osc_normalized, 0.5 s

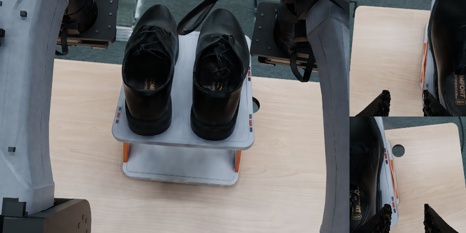R 296 -122 322, 42 -13 -90, -15 -99 7, 34. L 300 167 321, 39 11 -91, 9 -99 -8, 33. Camera -55 0 707, 52 6 -85, 11 -99 0

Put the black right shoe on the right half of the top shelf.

done
